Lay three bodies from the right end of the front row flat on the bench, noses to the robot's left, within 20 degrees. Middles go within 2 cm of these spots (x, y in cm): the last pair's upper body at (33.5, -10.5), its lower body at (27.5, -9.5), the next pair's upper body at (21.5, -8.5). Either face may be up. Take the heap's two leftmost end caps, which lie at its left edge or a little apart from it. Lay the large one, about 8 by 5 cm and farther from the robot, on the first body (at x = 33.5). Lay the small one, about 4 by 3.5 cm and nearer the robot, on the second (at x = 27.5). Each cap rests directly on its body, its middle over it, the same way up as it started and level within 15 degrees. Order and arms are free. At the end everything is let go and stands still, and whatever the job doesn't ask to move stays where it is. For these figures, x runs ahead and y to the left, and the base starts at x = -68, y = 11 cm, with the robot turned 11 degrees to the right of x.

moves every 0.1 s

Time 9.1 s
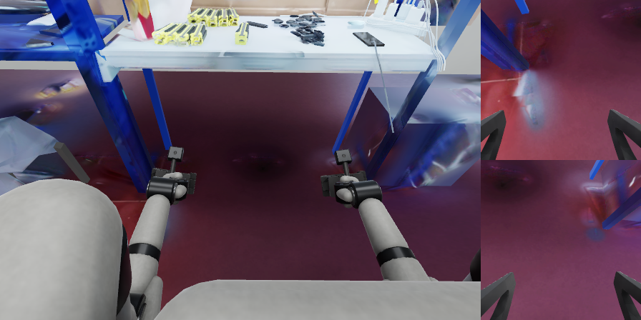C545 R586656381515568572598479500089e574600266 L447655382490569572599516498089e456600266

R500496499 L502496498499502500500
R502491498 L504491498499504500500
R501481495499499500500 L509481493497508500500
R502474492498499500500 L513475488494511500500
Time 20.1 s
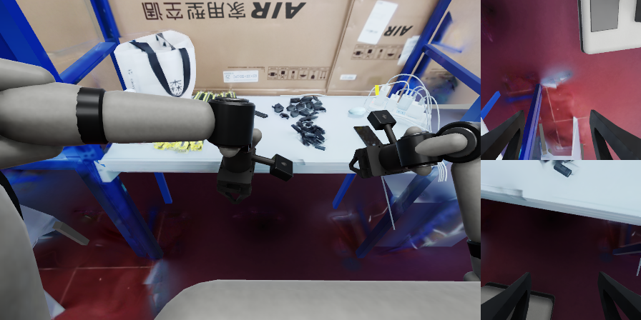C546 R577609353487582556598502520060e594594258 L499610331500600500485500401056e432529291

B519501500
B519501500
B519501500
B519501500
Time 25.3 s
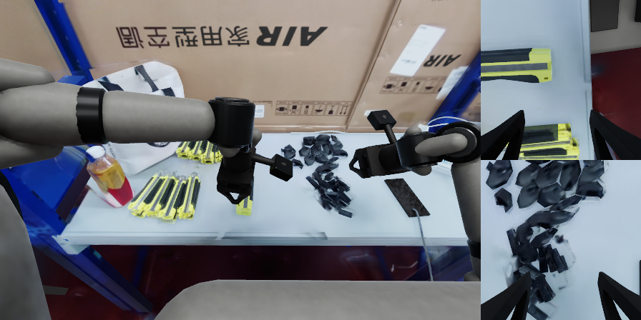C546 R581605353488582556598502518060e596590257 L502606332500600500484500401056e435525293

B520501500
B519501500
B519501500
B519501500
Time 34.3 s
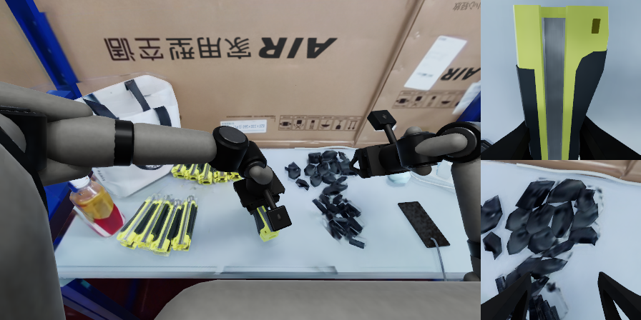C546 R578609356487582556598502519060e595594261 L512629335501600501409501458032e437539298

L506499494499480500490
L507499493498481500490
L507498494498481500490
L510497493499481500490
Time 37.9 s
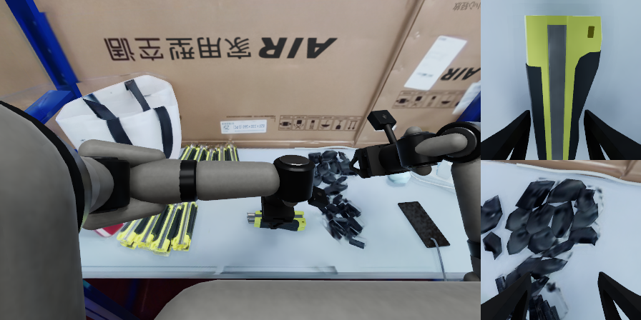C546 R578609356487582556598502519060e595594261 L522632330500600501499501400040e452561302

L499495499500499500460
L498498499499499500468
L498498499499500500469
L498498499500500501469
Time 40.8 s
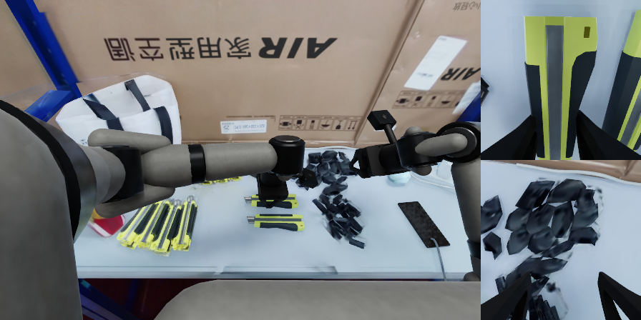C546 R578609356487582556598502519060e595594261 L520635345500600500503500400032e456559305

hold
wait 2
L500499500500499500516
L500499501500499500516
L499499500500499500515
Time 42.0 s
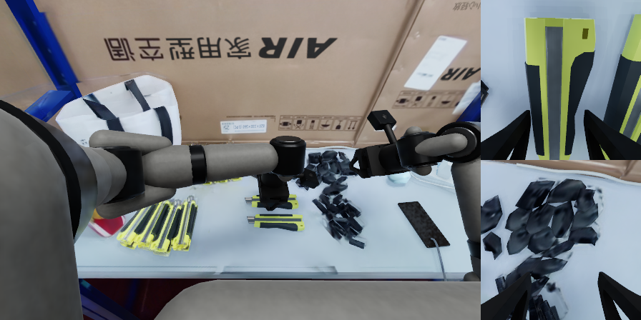C546 R578609356487582556598502519060e595594261 L521635345500600500504500400046e455559305

L494482500500503500500
L485476502500506500500
L473476502500511501500
L466481501500513501500
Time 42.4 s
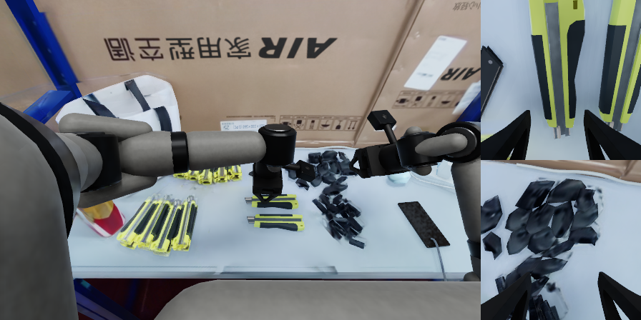C546 R578609356487582556598502519060e595594261 L516627346501600501493501400046e449552304

L469487499499510501500
L468489500499510501500
L466489498499514501500
L467488498499513501500
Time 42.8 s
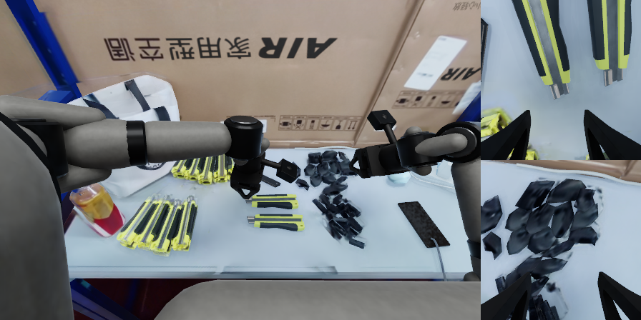C546 R578609356487582556598502519060e595594261 L504623346501600501476501403046e438544299

L462488500499512502500
L463487499499515501500
L466488500500513501500
R497500501498498499500 L465490501500513501500
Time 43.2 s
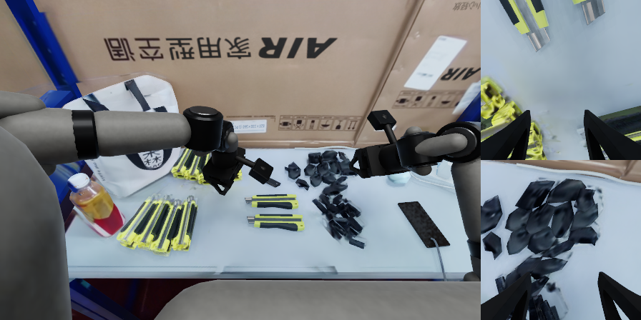C546 R578610356487582556598502520060e595594261 L491620346501600500459501409046e428536292

R495501501497497499500 L468490500499518501500
R489502502495493499500 L473491500500520501500
R484502502493490498500 L477492503500519501500
R480503504490488497500 L483496501500519501500
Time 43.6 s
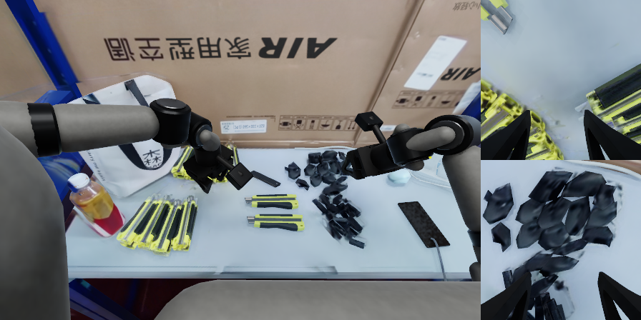C546 R573612356483587547595502530060e599589266 L483618346502600499435501424046e424531286

R480503505490487496500 L486496502500519501500
R480502505490486495494 L486497501500519501500
R480501505490486494494 L486497502501519501500
R482501507491486493494 L486497502501519501500
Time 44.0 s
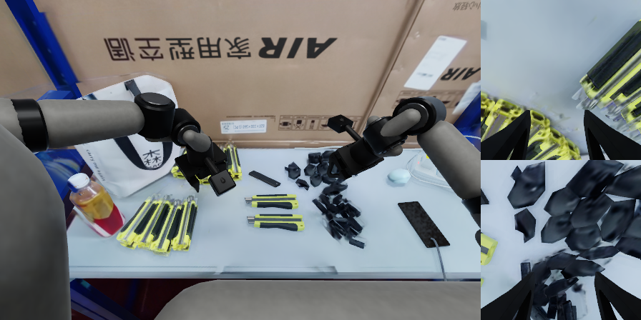C546 R563616356481594528587503549053e603575277 L479618345501600499416500445046e423530285

R482500509492486493500 L488496502500519500500
R482499510493486493500 L488496502500519500500
R482497511494486492500 L488497502500520500500
R480497511494486492495e483448534 L489498502500520500500
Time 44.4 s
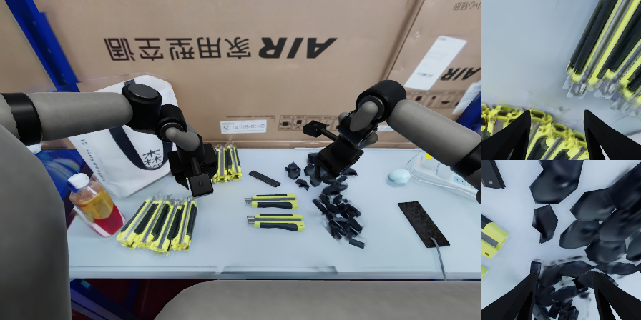C546 R556621357487599511576503565050e602559289 L473618346501600499405500470046e423529285

R476497512494486493495e475450534 L489498501500519500500
R485492512498492495500 L496498500500512500500
R486492512500492496500 L496500500500510500500
R486501506498491495500 L495501500500512500500
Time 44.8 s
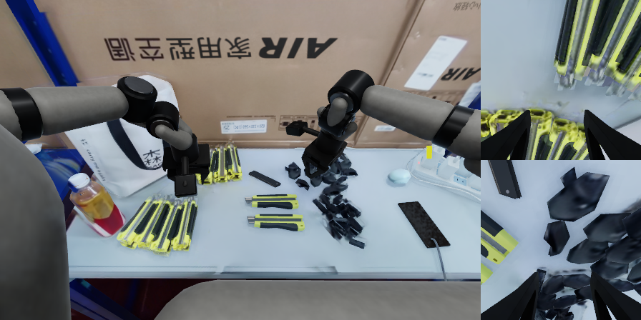C546 R551621359495600503567501574046e595546298 L471617347501600500401501488046e423530286

R484504503496491496500 L494502499500512500500
R485500506499494498500e480480513 L497503499499508500500
R491500507500496498500e484482509 L498505499499506500500
R494502504500497498500 L499505499500505500500
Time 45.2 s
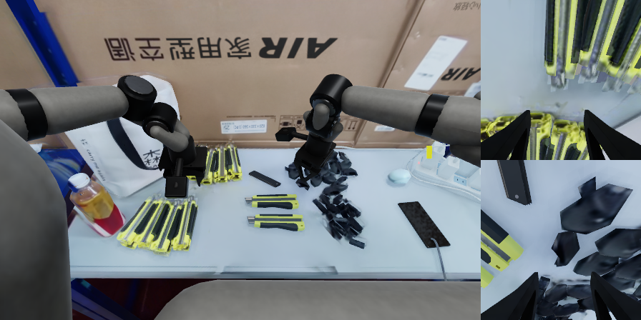C546 R547624360499600499562501579046e588541302 L469619347500600500400500499046e424531287

R492502504500496498500 L499504498499504500500
R493502502499497499500 L499502499499503500500
R495503502 L500503500
R498503503 L500505499
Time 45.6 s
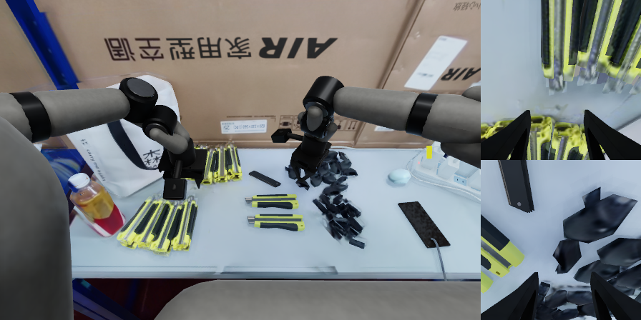C546 R546625361500600498560502580046e585541303 L469621347500600500400500502046e424532288

R498503501e495492502 L500505498
R498502500e496492502
R498498501
R497495504
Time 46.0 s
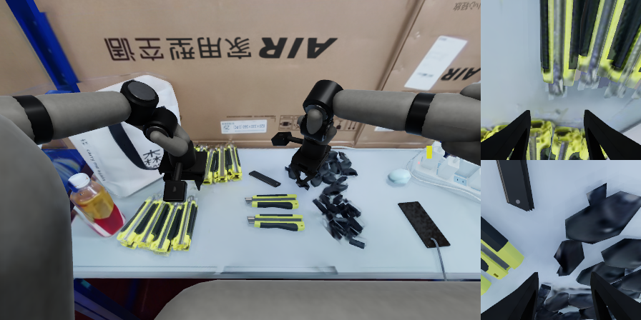C546 R546627360500600497560502580046e584540304 L469622346501600499400501502046e424533288

R497496503
R497497503
R498497503
R498497502
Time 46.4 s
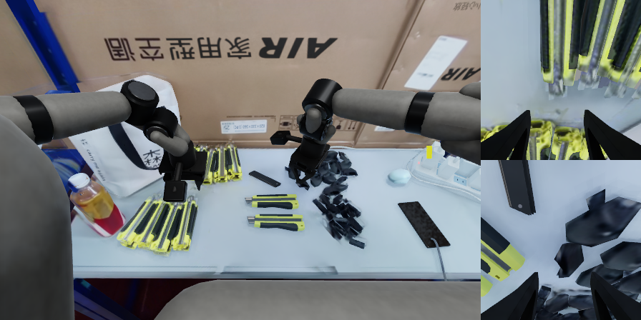C546 R545626360500600498559502581046e584539304 L469622346500600499400501502046e424533288

hold
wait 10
R502501500 L500501500500501500496
R503504501 L500503500
R503511501500501500495 L500509500
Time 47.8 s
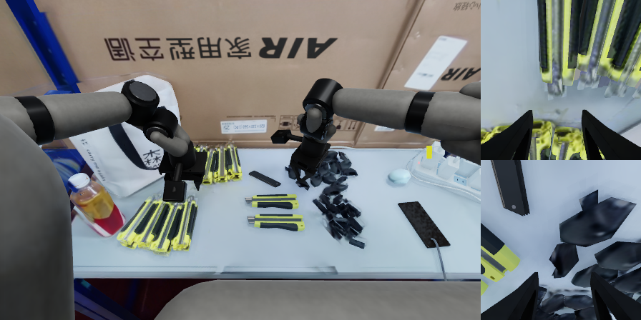C546 R546627362500600499560500580045e584540304 L468623347500600499400500503042e424534288

R502516499500501500495 L500512499500501500500
R500516497 L500510499
R499513497 L500508499
R499511498 L500506500
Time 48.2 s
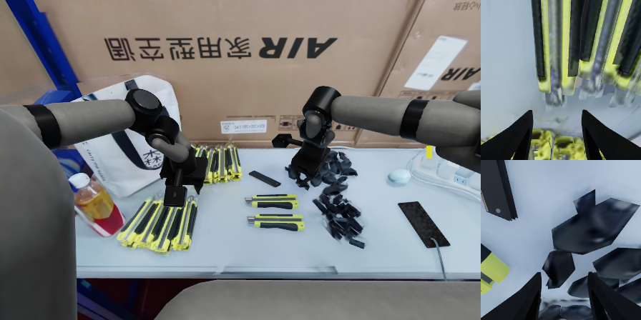C546 R547631362501600500560500580041e583542304 L468627346500600499400500504042e425536289

R499511497 L500507500
R499511496e496500501 L501506500
R500510497e496499501 L501505500
R498509496 L501505500
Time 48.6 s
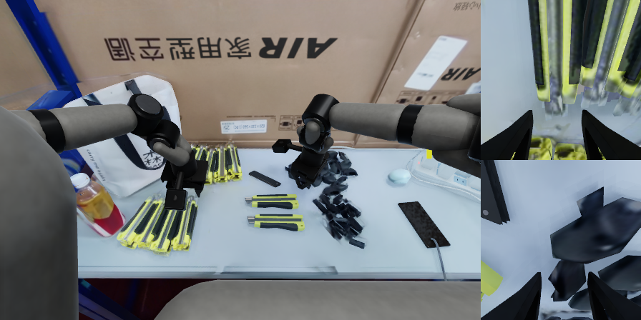C546 R548635362501600499560500580041e582543304 L468629346500600499400500505042e425538289

R497506498 L500505501
R497505497 L500503501
R499504497
R499503497
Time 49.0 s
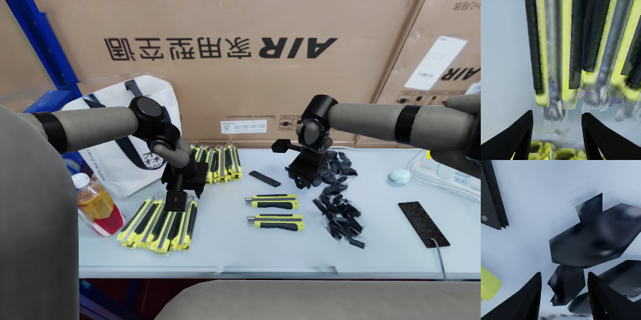C546 R547636362501600500560500580041e582543305 L468630346500600499400500505042e425539289

R498503496
R498503496
R498503496
R499502498
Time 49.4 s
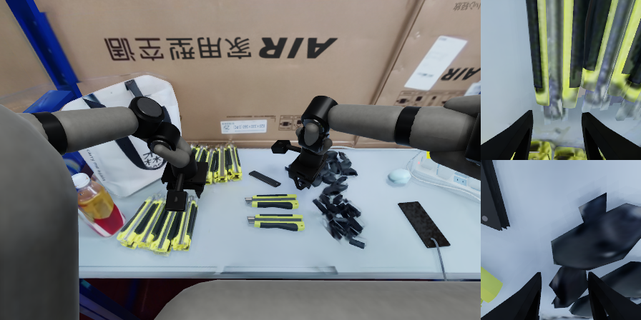C546 R547636362500600499560500580041e582544305 L468630346500600499400500504042e425539289

hold
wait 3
R502499499
R504499500
R504499500500501500460 L500499500500501500460
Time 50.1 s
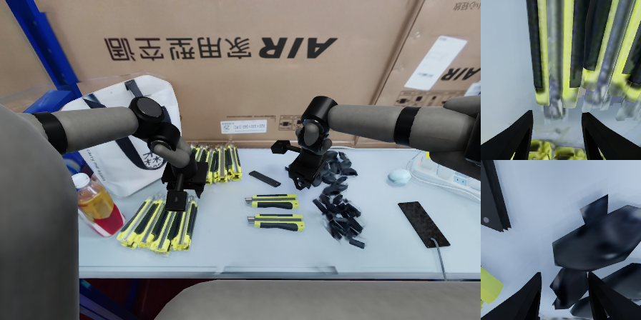C546 R547636362500600500560500580037e582544304 L468630346500600499400500504035e425539289

R502499500500501500460 L501499500500501500460
R502499499500501500470 L500499499500501500472
R502499499500501500470 L500499499500500500483
R503500499499501500470 L500499499500500500483
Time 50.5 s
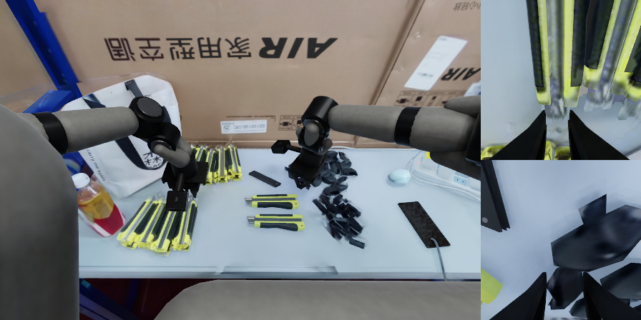C546 R547636362500600500560500580032e582544304 L468630347500600500400501504018e425539289

R503500499 L500499499500500500483
R502496499 L500496499
R502493499 L500492499
R501485499 L501485499500499501490
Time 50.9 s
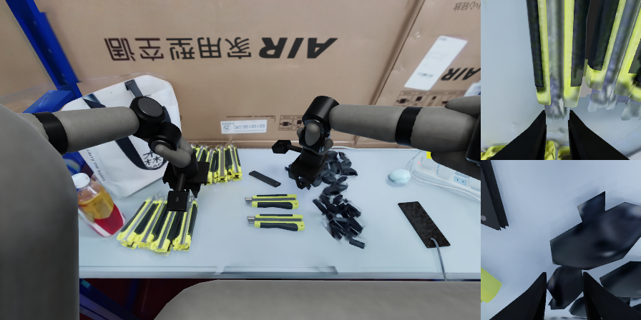C546 R547636362500600499561501579032e583543304 L469630346501600499400501505018e425538289

R500478498 L500480498500497501490
R493475493 L500480498501491501490
R489476486501501500490 L501483496501486501490
R484485476501502500490 L501491491500485501490
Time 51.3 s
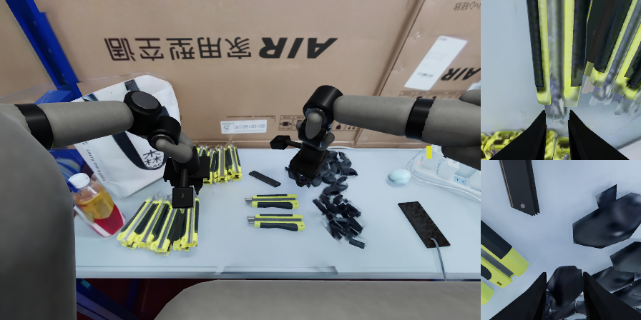C546 R544628358499600500562500579032e585541303 L471624344501600499400501491018e423534287

R482493471500503500490 L501494491500484501490
R485501470e504503497 L500496492500486501490
R485501470498502500490e501496498 L501496493500487501490
R484495475 L502496493501486501490
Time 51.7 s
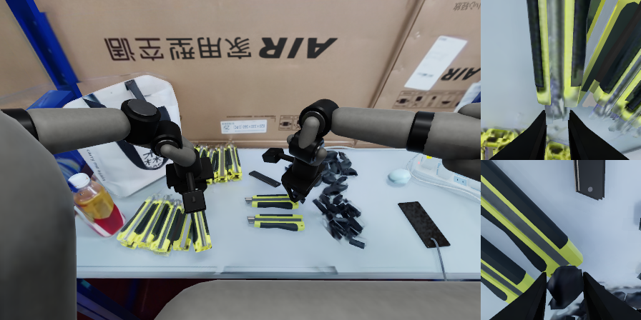C546 R538628345500600498564501576032e587543302 L473624341501600499404501472018e421532283

R481492479502502500490 L502497492500487501490
R482499476500502500490e475443507 L501497492500487501490
R489493488502502499490 L500496494500488501490
R484484501505501501490 L501496493500490501490
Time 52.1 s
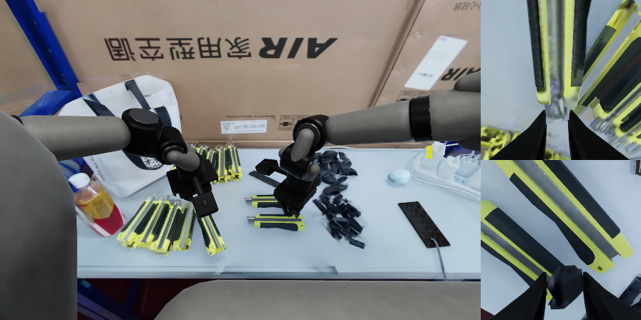C546 R532629335500600498567502574032e581530303 L475624338501600500410501456018e420530281

R486493493503501501490e477469502 L500496495500491501490
R492498492e480476501 L499496497500494501490
R492495501 L499497497500494501490
R491496502502501500490 L499497496500493501490
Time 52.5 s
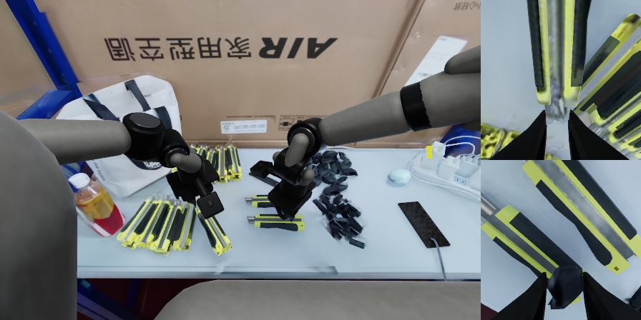C546 R529629332500600499568501573032e576523303 L475624336501600500415501448018e419530280

R494501496 L501497494499494500490
R496501496501501500490 L500497496499494500490
R495499500 L499497497500494501490
R498501500501501500490e485488501 L499498495500494501490
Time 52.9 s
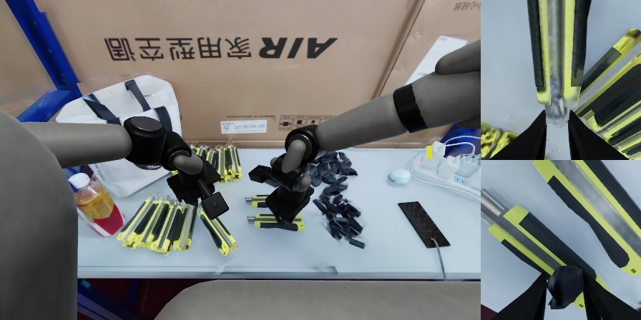C546 R529632330500600499570501571032e573522304 L476624335501600500419501441018e419530279

R497502501e483489501 L500497495499495501490
R496498504 L499497498499496501490
R497498503 L498497499
R498498501 L499497499
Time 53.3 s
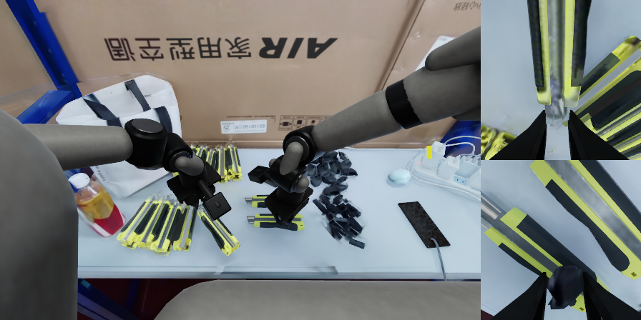C546 R528632331500600499570500571032e569520304 L476624334501600500421501438018e419529279

R499498501 L499497499
R499498501 L499497499
R499498501 L499498500
R499498500
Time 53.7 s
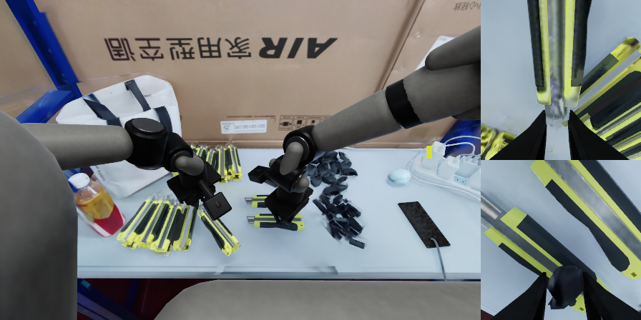C546 R528632331500600499570500571032e569519304 L476623334501600500421500438018e419529279

R499498500
R499498500
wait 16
R500499500500501500517
R500499500500501500517
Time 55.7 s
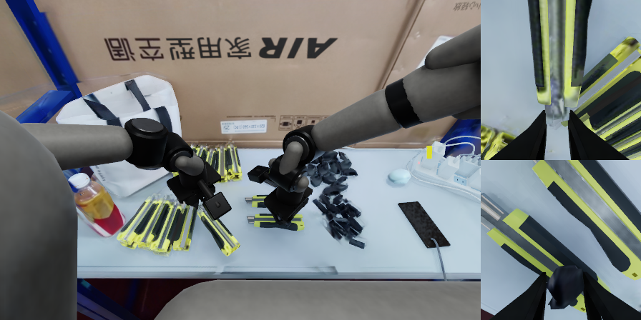C546 R528632331500600499570501571038e569519304 L476623334500600500421500438018e419529279

R500499501500500500515
hold
hold
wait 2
R500495500 L503499498500499500490
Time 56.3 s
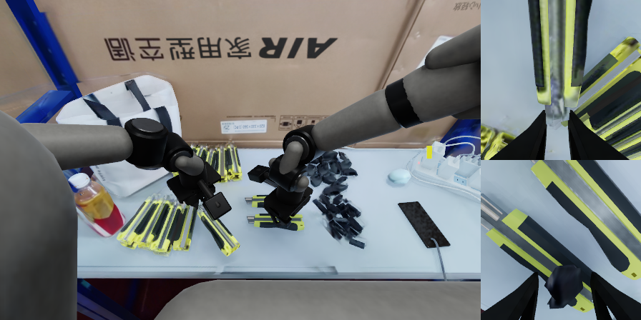C546 R528632331500600499571501571046e569519304 L476623334500600500422500438018e419529279

R500491500 L505499497500497500490
R502484507500497500500e489479495 L513499492500492499490
R504479513500494500500e486474494 L519499489500488499490
R508481526501489499512 L523500485500487499490
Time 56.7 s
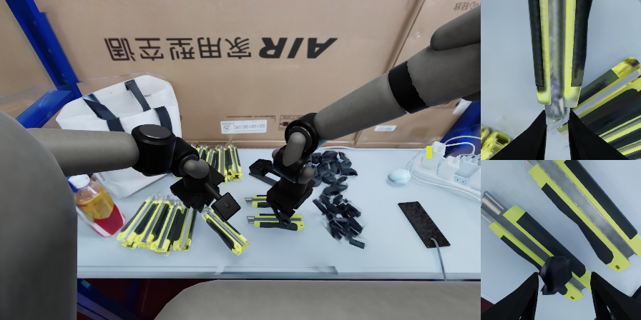C546 R529627334499600499566501575049e566513303 L479623332499600501432500427018e419530279

R509485534501485499512 L525501485500486499490
R508492525500489499508 L521500488499491499490
R507494524500489499511 L520502488499491499490
R507496528500485500510 L520502488500488499490
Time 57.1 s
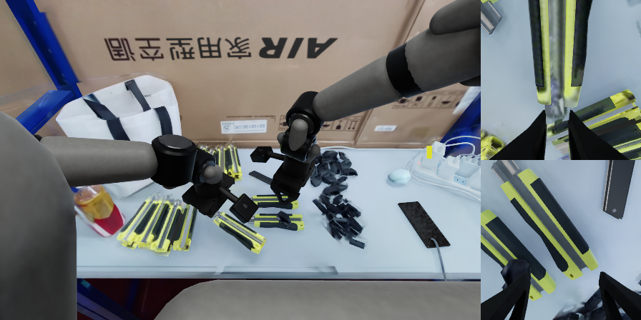C546 R532625345500600499552501585064e564512302 L485623328499600501446500416018e421532282

R509495530500487499506 L522502486499490498490
R510496530500487500510 L523501487499490498490
R508497531500485500510e498506503 L523501488500488499490
R508497528501486500506e500507504 L523501488500490499490
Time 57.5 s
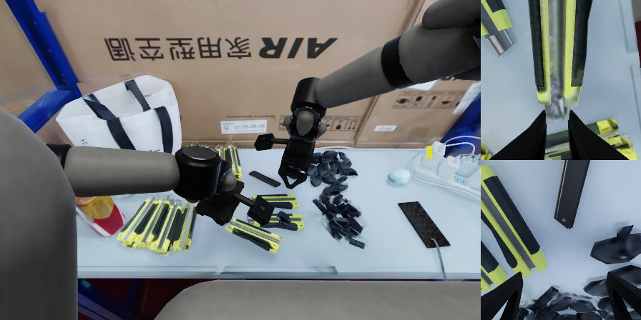C546 R537622358501600500534500594075e561513303 L492624324498600500461499408018e424538286

R507501527500487501510 L525501487500490498490
R510502529499485500510 L525501487501487498490
R510502524499489499506 L523501487500491498490
R503506516499491500505 L524503486499491498490e516517514
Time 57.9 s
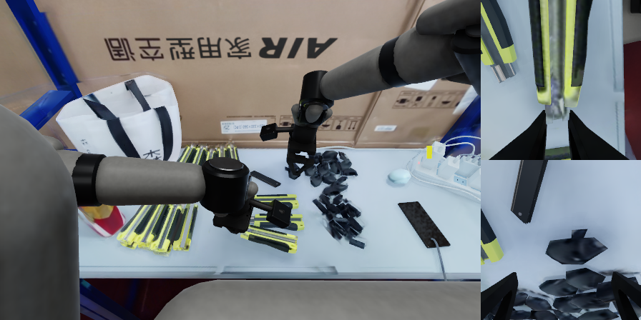C546 R541622370500600501519499598085e560516305 L499625319499600500477500403018e428544290

R502511513499491500505 L522503488500487499490e519521514
R503510508499494500500 L519502490500492499490
R502508502 L515507493500494498490
R499507499 L511511496501493499490
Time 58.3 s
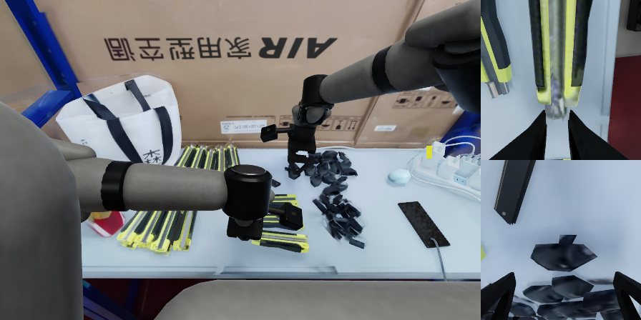C546 R542625373500600500513500599088e559520306 L504627316499600500490500400018e433551293

R499506499 L509511496500493499490
R499504499e504504501 L509508498500496498490
Re505502501 L505507502501497499490
R500501497 L502509502
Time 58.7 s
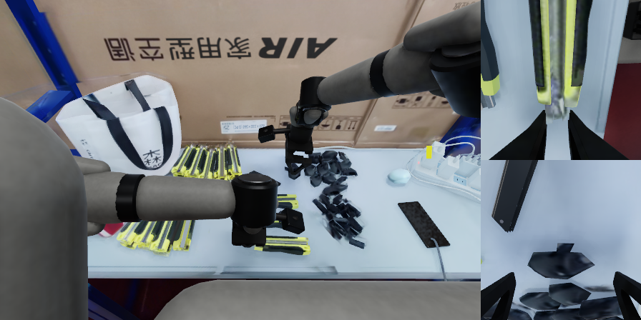C546 R540626374499600501511499599088e559521306 L505631314499600498497498400018e435557293

R504502496 L503507502501499499490
R503501497 L504505502
R501500498 L504505502502498499490
L504506503
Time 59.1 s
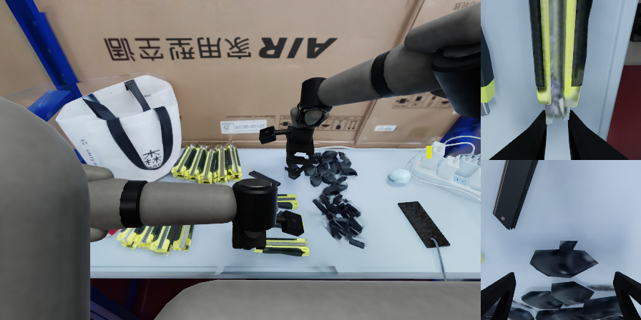C546 R541626373500600500512500599088e559521306 L505634314499600499498499400018e436559293

L503504502e503499502
L503500503e502496503
L502498503
L503498503
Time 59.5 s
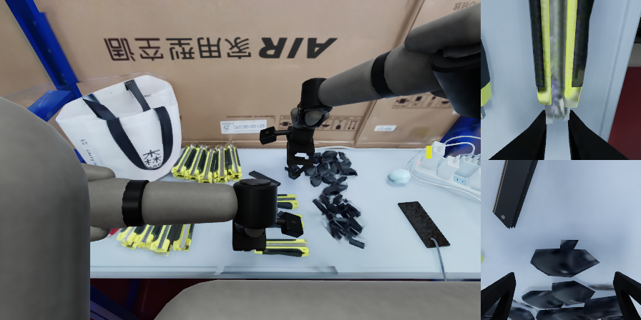C546 R541627373500600500512500599088e559522306 L505635314499600499500499400018e436560293

L503498502
L503499502
L503499502
L502499501
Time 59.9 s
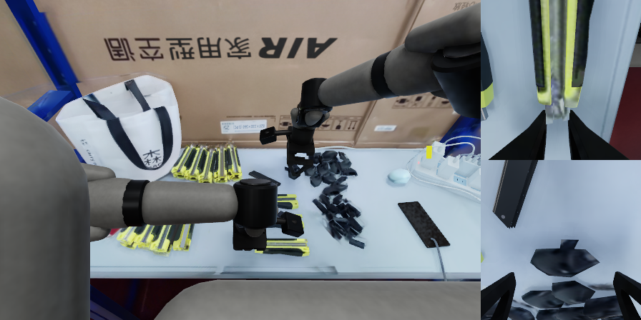C546 R541627373500600500512500599088e559522306 L506635314500600500499500400018e436560293

L502498501
hold
hold
hold
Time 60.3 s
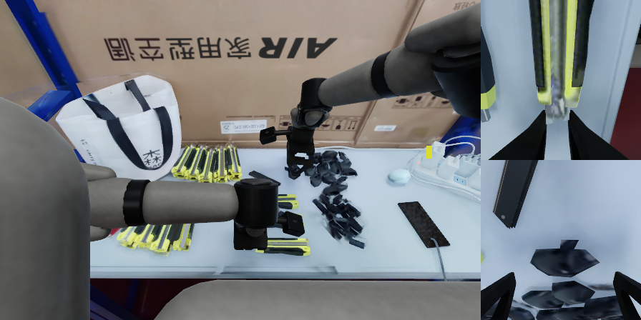C546 R541627373500600500512500599088e560522306 L506634315500600500499500400018e436560293

hold
R501502500500499500500 L499499501500500500516
R501504500 L500499500500500500516
R501510501500498500500 L499495500500500500514
R502514502 L499491500
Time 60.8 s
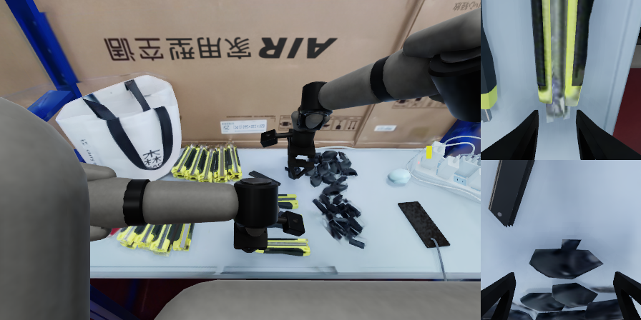C546 R543629373501600499512501599088e560524307 L507634315500600500499500400032e436558293

R500517502500498501500 L491483501499502500500
R496518500 L483478503499504500500
R497513500 L470481506500506501500
R497507500 L463486506500508501500e475449485
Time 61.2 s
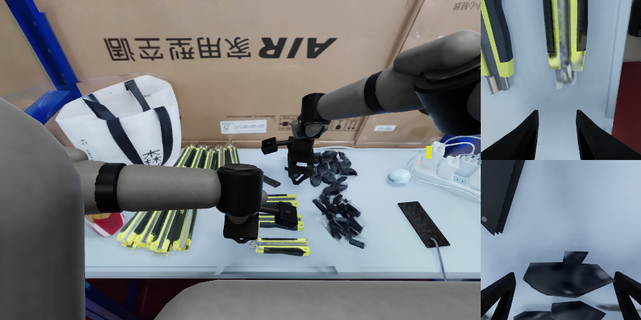C546 R543636372500600498511502599088e559528308 L501627317502600500491500400032e430549291

R497502502 L462489504499508502500e478450483
R497500503 L467489508501506502500
R497499503 L473493508501504501500
R497499503 L477497502499504501500
